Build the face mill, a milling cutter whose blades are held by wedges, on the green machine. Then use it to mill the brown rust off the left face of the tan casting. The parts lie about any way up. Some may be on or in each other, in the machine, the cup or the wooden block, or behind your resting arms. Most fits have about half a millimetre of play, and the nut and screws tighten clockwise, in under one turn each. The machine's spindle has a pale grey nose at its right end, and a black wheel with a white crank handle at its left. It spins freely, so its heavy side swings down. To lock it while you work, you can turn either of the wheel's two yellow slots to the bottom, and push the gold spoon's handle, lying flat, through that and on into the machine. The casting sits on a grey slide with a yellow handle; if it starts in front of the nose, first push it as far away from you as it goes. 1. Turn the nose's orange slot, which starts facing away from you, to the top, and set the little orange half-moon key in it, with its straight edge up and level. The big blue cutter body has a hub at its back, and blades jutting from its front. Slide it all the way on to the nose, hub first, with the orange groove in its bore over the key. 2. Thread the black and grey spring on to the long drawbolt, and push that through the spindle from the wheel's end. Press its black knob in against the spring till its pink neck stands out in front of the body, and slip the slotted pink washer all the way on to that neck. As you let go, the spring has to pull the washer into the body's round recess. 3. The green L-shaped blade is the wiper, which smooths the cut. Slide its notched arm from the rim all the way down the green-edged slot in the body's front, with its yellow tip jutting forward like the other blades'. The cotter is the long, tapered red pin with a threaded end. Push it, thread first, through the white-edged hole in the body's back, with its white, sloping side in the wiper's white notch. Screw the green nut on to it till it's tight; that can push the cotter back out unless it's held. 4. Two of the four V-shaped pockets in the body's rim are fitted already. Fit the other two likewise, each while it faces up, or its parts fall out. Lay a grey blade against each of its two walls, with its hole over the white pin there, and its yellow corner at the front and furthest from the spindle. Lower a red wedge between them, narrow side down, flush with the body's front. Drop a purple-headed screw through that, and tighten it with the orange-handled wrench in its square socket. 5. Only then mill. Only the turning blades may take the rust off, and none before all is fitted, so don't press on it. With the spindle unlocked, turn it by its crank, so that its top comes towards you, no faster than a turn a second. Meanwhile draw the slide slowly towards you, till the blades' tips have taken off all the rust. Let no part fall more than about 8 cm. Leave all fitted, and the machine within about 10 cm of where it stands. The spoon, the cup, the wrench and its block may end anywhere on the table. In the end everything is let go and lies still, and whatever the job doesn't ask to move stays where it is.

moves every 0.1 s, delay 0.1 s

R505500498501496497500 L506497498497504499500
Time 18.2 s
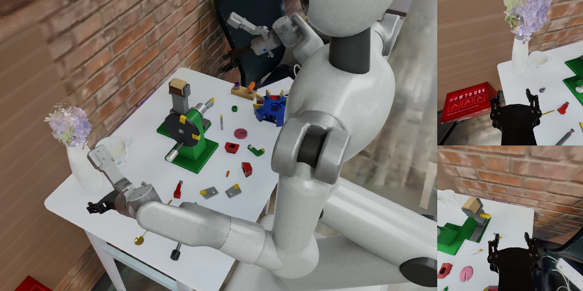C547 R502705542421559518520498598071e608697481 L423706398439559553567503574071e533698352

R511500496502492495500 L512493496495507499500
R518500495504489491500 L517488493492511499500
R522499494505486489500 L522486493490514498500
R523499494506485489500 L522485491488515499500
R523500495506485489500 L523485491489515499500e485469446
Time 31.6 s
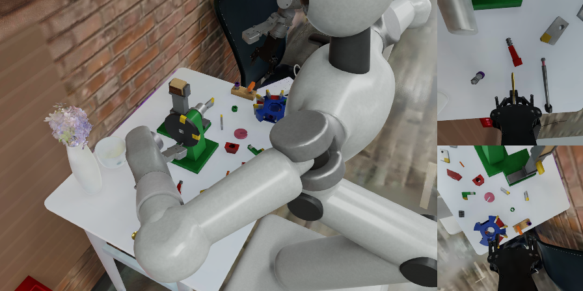C547 R535704530467594487439489578071e636641523 L454740408500600499587500451006e478648338

L502499502
hold
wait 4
R493496493499500505488
R486491487498501509488
R479488479496501512492
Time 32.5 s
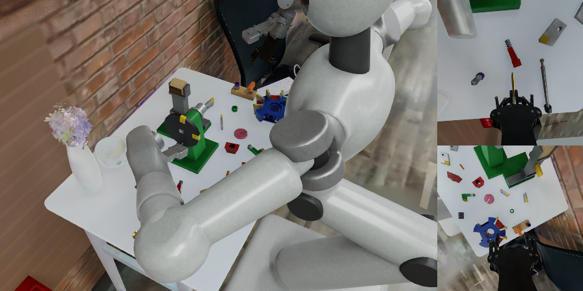C547 R533704528463592487440487579064e636643522 L454739409500600500587500450006e478648338

R475487476495501514500
R481490481496501511500
R481492481497500510500
R476492477496498511500e499506499
R476492477496498511500e497505500
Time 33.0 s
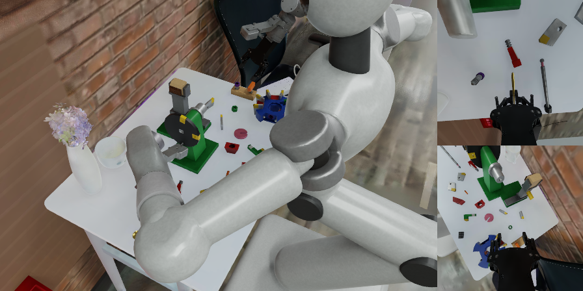C547 R520698517443580480444480580060e637649520 L454739409500600500587500450006e478648338

R476494478495496508500
R474495475494493506500
R473496480495493505500
R473497481494491503500
R471497482494489500500
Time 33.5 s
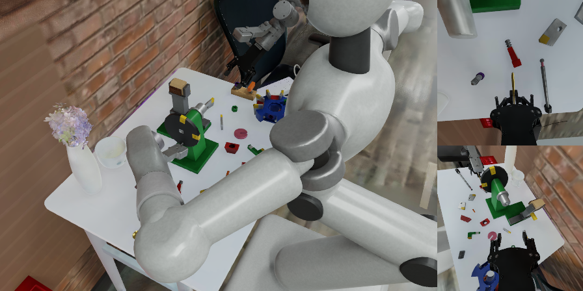C547 R508698503439570463437485576060e628649524 L454739409500600500587500450006e478648338

R475493491497491501500e468522509
R468490485496489501500e458540504
R468495482494487498500
R474493486495491500500
R479495490498493500500
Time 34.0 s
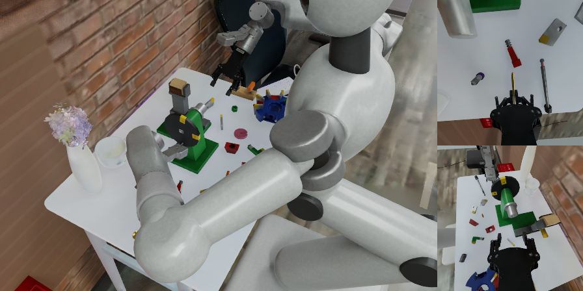C547 R499699498450570449424493565060e612658529 L454739409500600500587500450006e478648338

R484501489499492498500
R483500489498492498500
R486499491498493498500e475497505
R490499494499496499500e484491506
R492499498501497500500
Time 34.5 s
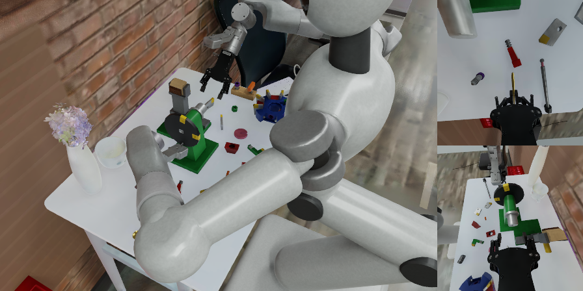C547 R492700492460570441416498554060e598661530 L454739409500600500587500450006e478648338

R493500498500497499500
R493500495499496499500
R493500495500497499500e488492504
R494501495500497499500e490489505
R494500499501497500500
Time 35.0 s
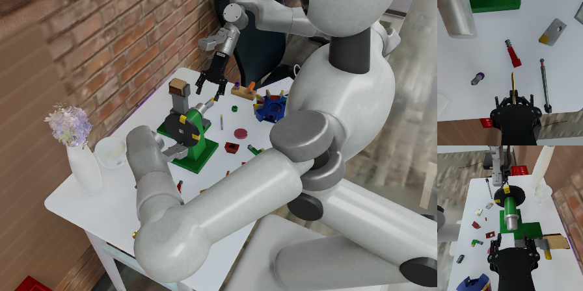C547 R489701491465571438413501550060e593659531 L454739409500600500587500450006e478648338

R496499499
R498499498
Re498495502
Re498495502
hold
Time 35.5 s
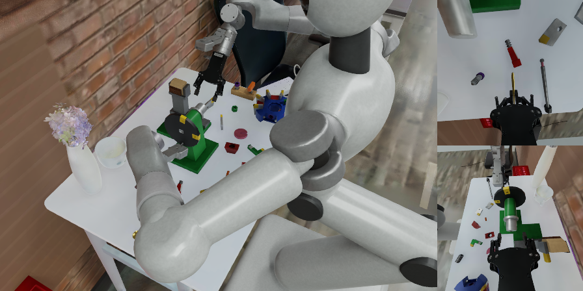C547 R488701490466571438412500548060e591657532 L454739409500600500587500450006e478648338

hold
hold
hold
hold
hold
hold
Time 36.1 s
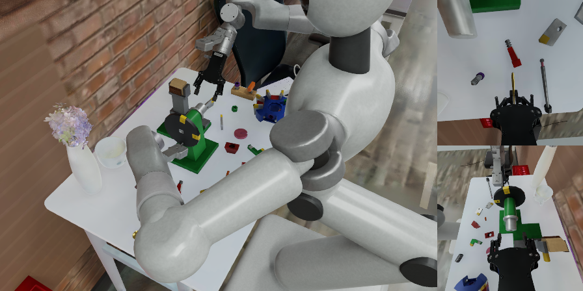C547 R488700490466571438412500548060e591657532 L454739409500600500587500450006e478648338

R497507495
R495512491
R496512489
R496509490
R496508492e495496501
R497508493e496494502
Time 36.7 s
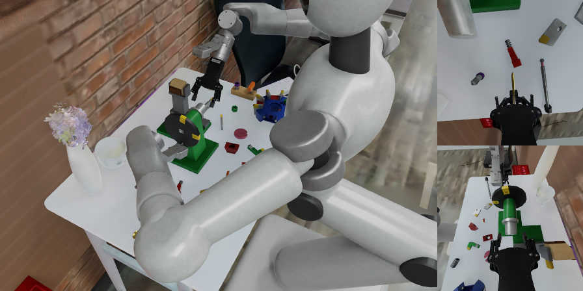C547 R486705486466570438413500548060e589658531 L454739409500600500587500450006e478648338

R498505498
R498503498
R498503497
R498504496
R498505495
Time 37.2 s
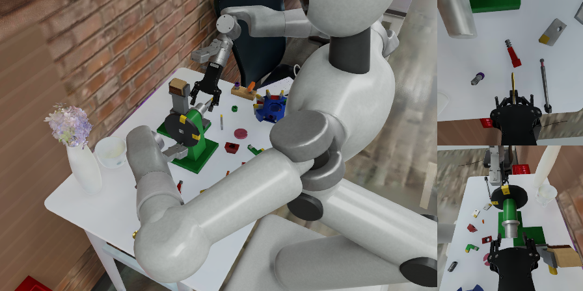C547 R484707485466571438413500549060e588657531 L454739409500600500587500450006e478648338

R499504496e497496502
R500502498500499500460e498494502
R500500502501500500460
R500500501500500500460
R499500501500500500465
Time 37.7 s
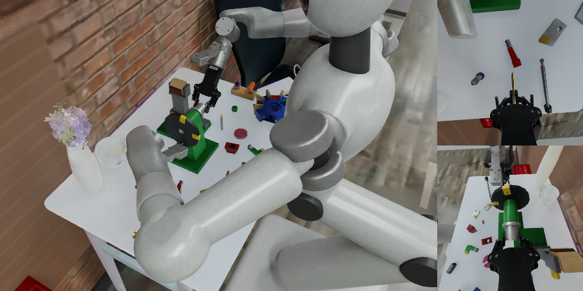C547 R484708484466571438412500548036e587657532 L454739409500600500587500450006e478648338

R499500501500500500465
R500500501500500500465
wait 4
R499500501503500505490
R499500501505500509490
R500500501507501513490
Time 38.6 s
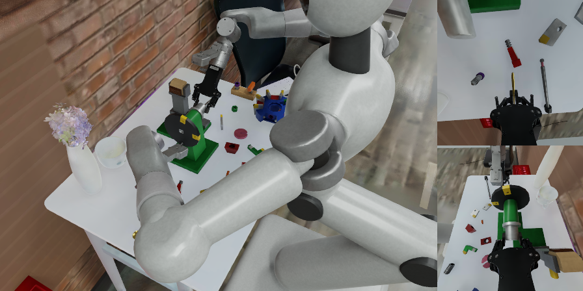C547 R484708484463570440412494547036e590656532 L454739409500600500587500450006e478648338

R499501501509501516490
R500501501509501517490
R500501501509501517490
R500501501509501516490
R500501501509501516490
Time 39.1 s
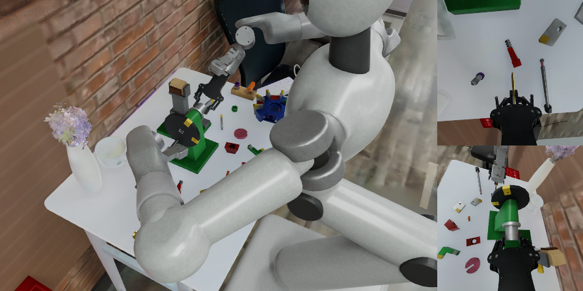C547 R484708484442565451419460543036e601655532 L454739409500600500587500450006e478648338

R499501501509501517490
R499501501509501517490
R500501501509501516490
R500501501508501516490
R499501501508501516490
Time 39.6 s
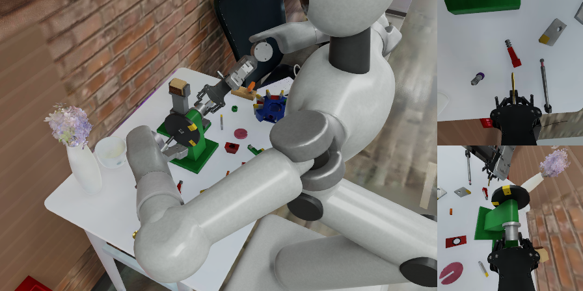C547 R484708484425553460434433535036e608653532 L454739409500600500587500450006e478648338

R499501501509501516490
R500500501509501516490
R500500500500500500490
R500500500500500500490
R501501500503500504490
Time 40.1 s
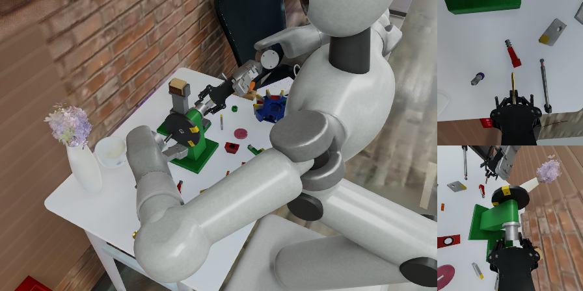C547 R484708484419546463443424529036e611653531 L454739409500600500587500450006e478648338

R506499500
R503494501
R501495500
R499490500
R497491499
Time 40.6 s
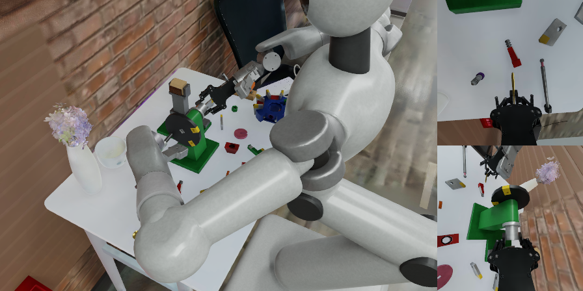C547 R484708484419546464443423529036e611652531 L454739409500600500587500450006e478648338

R496491498
R495491498
R495491498
R495491498
R495491498
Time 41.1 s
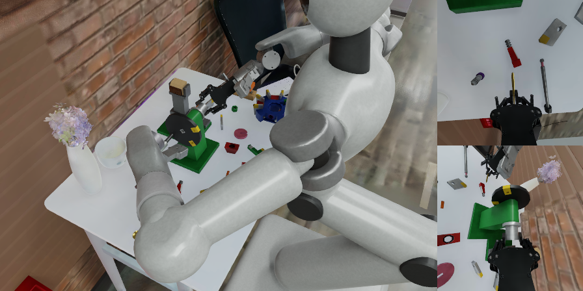C547 R485708484420548464442424529036e611652531 L454739409500600500587500450006e478648338

R496493498
R497494497
R497494498501500506490
R497494498503500509490
R497495498503500510490
R497495498503501510490
R497495498503501510490
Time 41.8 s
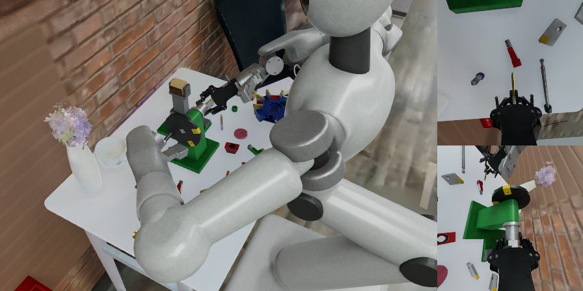C547 R484708484415540466451416524036e612653531 L454739409500600500587500450006e478648338

R497495498504500510490
R497495498504500510490
R497495498503501510490
R497495498503501510490
R497495498503500510490
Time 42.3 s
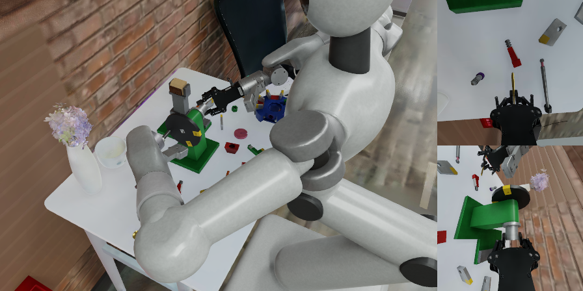C547 R484708484409528469466407516036e613655530 L454739409500600500587500450006e478648338

R497495498504500510490
R497495498504501510490
R497495498503501510490
R497495498503500509490
R497495498503500509490
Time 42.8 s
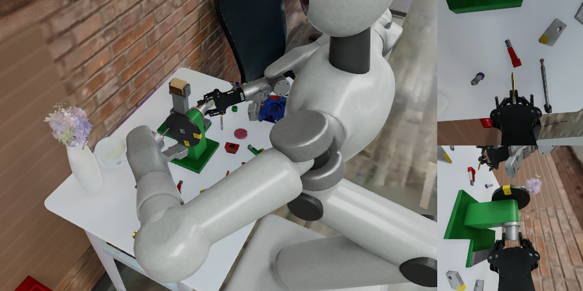C547 R484708484406517471480403509036e613658528 L454739409500600500587500450005e478648338

R497495498504501510490
R497495498504501510490
R497495498503500510490
R497495498503500509490
R497495498502501507490
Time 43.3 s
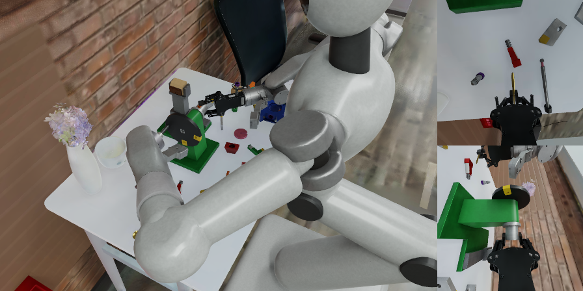C547 R484708484404503472497400500036e612662527 L454739409500600500587500450005e478648338

R497495498500501504490
R497495498
R497495498
R497495498
R497495498
R497495498
R497495498
R497495498
R497495499 L511492501502500501495
R497495499 L522485502
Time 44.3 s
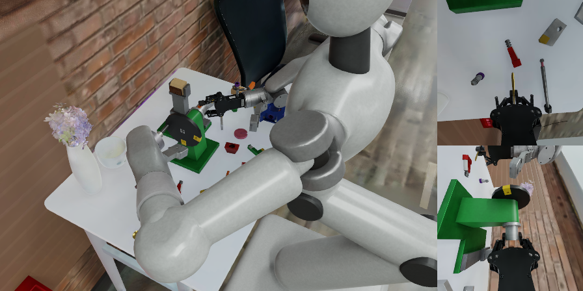C547 R484708484404501473499400499036e611663526 L456738409499600501587501450005e478647337

R498495499 L525479509503500502495
R498495499 L523476516504500502495
R498495499 L521475519504500502495
R498495499 L512485512e496491503
R498495499 L510485517502501502495e494491507
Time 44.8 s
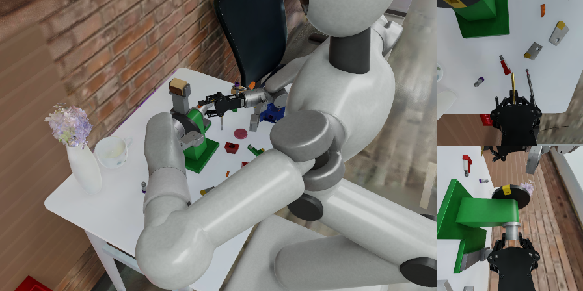C547 R484708484404501473499400499036e611663526 L466728414497600506587505451005e478645336

R498495499 L509481523503500503495
R498495499 L513478529504501503495
R498495499 L499485531504500503495
R498495499 L489491534504501502495
R498495499 L482494530503499502495
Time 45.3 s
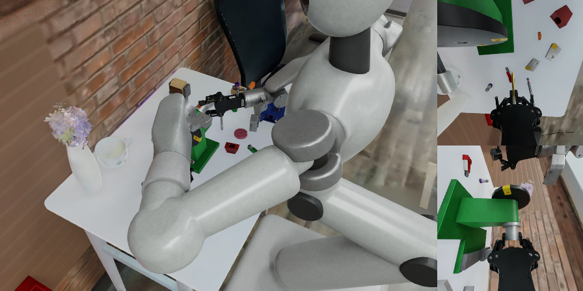C547 R484708484404501473499400499036e611663526 L468721428492599511587512451005e475644342

R498495499 L488496519e493494516
R498495499 L490499516e494493515
R498495499 L487501515
R498495499 L489501515
R498495499 L492501512500499501495
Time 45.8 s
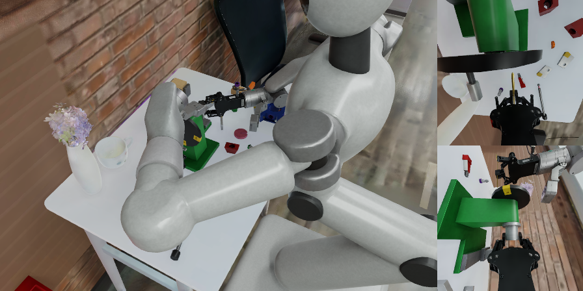C547 R484708484404501473499400499036e611663526 L463720437491599513587514452005e472643351

R498495499 L494501510
R498495499 L494501508
R498495499 L494501505
R498495499 L498501504
R498495499 L500501505
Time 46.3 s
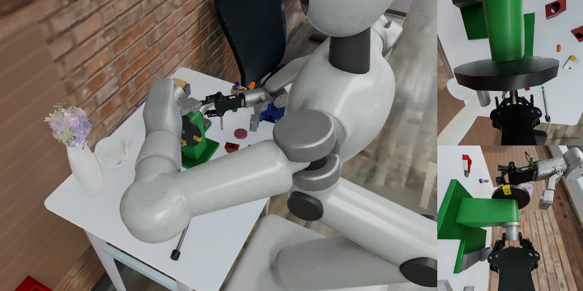C547 R484708484404501473499400499036e611663526 L461720440490599513587515453006e471643355

R498495499 L501501505e498495505
R498495499 L501500505e498495505
R498495499 L499500504
R498495499 L499501502
R498495499 L498501500
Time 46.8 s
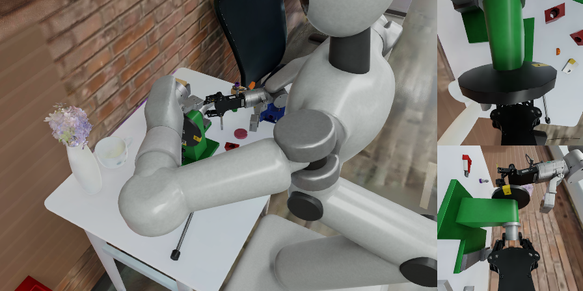C547 R484708484404501473499400499036e611663526 L462720443490599513587515452006e471642357

R498495499 L498501500
R498495499 L498501500
R498495499 L498501500
R498495499
R498495499
R498495499
R498495499 L500501500
R498495499 L501502500
R498495499 L502502503
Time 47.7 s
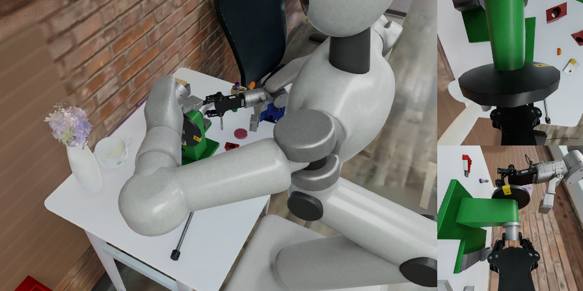C547 R484708484404501473499400499036e611663526 L462721443490599512587515453005e471643357

R498495499 L503501505
R498495499 L502500504
R498495499 L502500504
R498495499 L503500505
R498495499 L503499505
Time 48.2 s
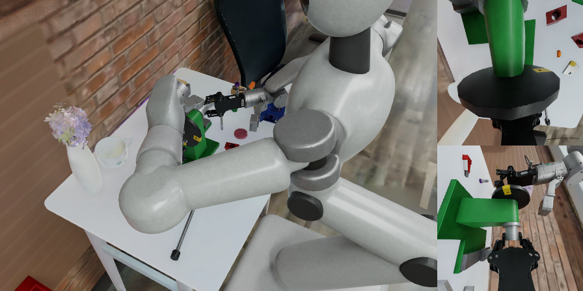C547 R484708484404501473499400499036e611663526 L463722444490599512587515453005e471643359

R498495499 L502499504
R498495499 L501499504
R498495499 L502499505
R498495499 L503499506
R498495499 L502499505
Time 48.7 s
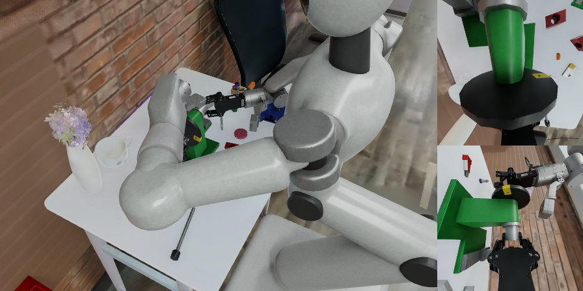C547 R484708484404501473499400499036e611663526 L464721446490599512587515453005e470643361

R498495499 L503499505
R498495499 L503499505e499495504
R498495499 L503499505e498494504
R498495499 L501499503
R498495499 L502499504
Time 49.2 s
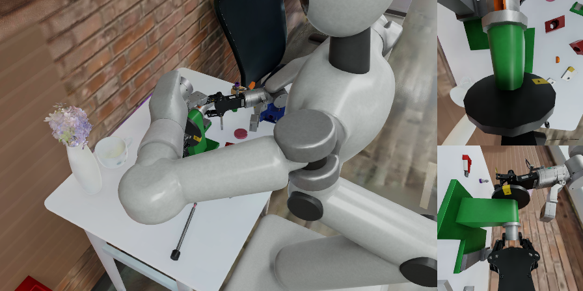C547 R484708484404501473499400499036e611663526 L465721449490599512587515453005e470643363

R498495499 L503499506
R498495499 L503499506
R498495499 L503499505
R498495499 L503499506
R498495499 L503500506
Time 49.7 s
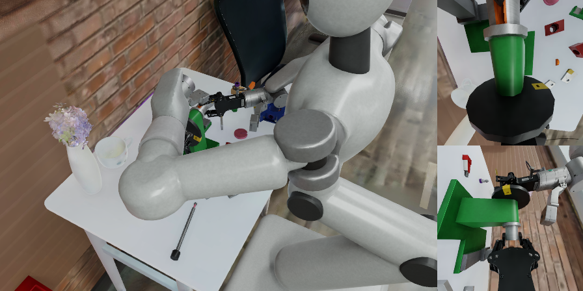C547 R484708484404501473499400499036e611663526 L467721451490599512587515453005e470643366

R498495499 L503500506
R498495499 L504500506
R498495499 L500500500
R498495499 L500500500500500500495
R498495499 L501499500
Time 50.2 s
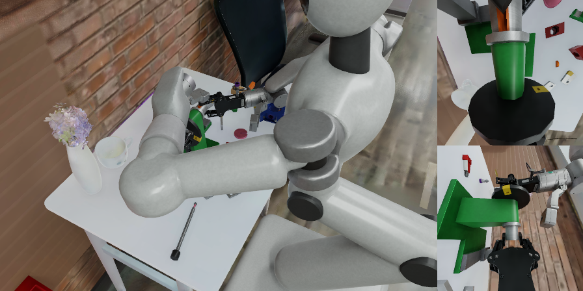C547 R484708484404501473499400499036e611663526 L467721452490599512587514453005e470643367

R498495499
R498495499
R498495499
R498495499 L501499501
R498495499 L502498502
R498495499 L503498504
R498495499 L504499506
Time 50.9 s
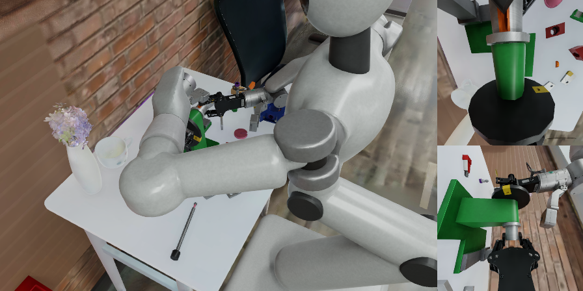C547 R484708484404501473499400499036e611663526 L467721452489599511588515454005e470643367

R498495499 L500500500
R498495499 L500500500
R498495499
R498495499
R498495499
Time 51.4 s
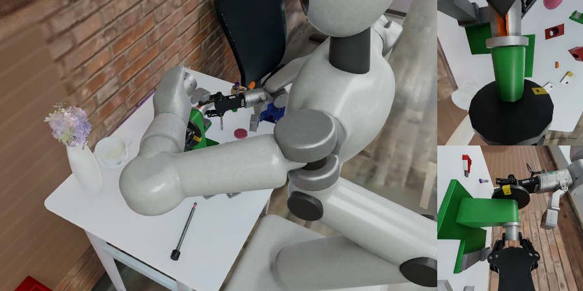C547 R484708484404501473499400499036e611663526 L467721452489599511587515454005e470643368

R498495499
R498495499 L501500500500500500514
R498495499 L501500500500500500511
R498495499 L501500500500500500508
R498495499
R498495499
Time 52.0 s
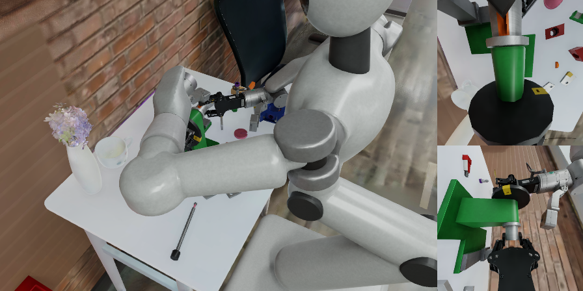C547 R484708484404501473499400499036e611663526 L467721452489599511588515454015e470642367

R498495499
R498495499
R498495499
R498495499500500501514 L501490497
R498495499500500501514 L502481494
R498495499500500501512 L503472489
L505469486
L503476490
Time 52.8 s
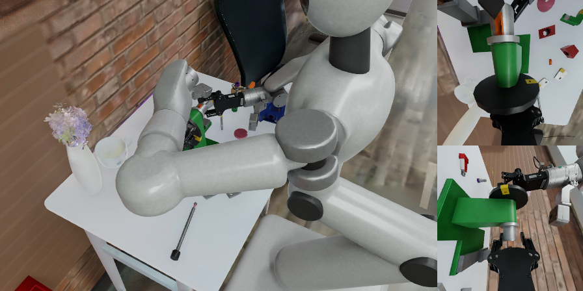C547 R484706484404500473500400499049e612663526 L470712448491599512588514454015e469638365

R509501501 L497489495
R517501504 L498498497
R514501504
R512501504 Le500491502
R513502504 Le500490502
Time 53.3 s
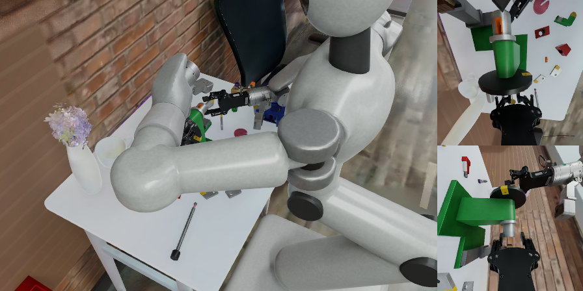C547 R488705485404499473501400500050e614660527 L470709447490599512588514454015e469632363

R513504504 L498499499
R512504503
R510503502
R508503502
R508503502
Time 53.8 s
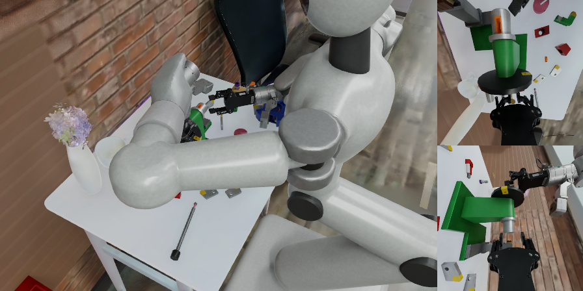C547 R493706487404499473501400499050e617657527 L470709447489599511588515454015e469630363

R508503502 Le500490503
R508503502 Le500489503
R506503502 L497499500
R504503501
R502502500
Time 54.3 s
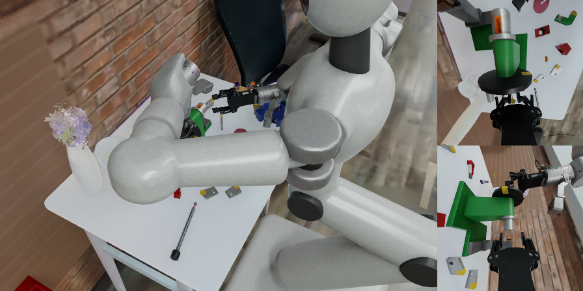C547 R495706487404499473501400499050e618656528 L470709447489599511587515454015e469627364

R502502500
R502502500
R502503500
R501502500
hold
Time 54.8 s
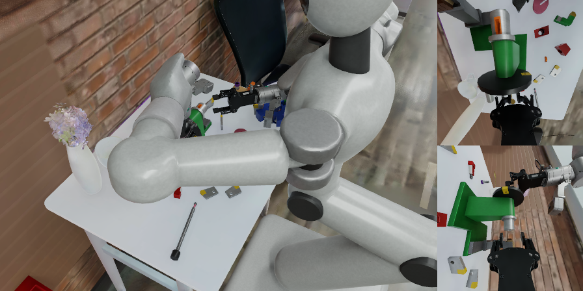C547 R496706487404500473500400499050e618655528 L470709447489599511587515454015e469628363

hold
hold
L505505498504500498514
L511510497508499495514
L522516494512499491510
L526518494515500490500
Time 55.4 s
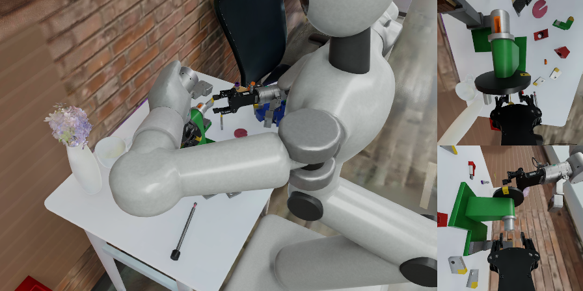C547 R496706487404500473500400499050e618655528 L472711447493598520589515456028e470632357

L527520491515499489500e515523456
L527520491516499489500e517519458
L526520491516499490500
L527520490515499489500
L527519491515499489500
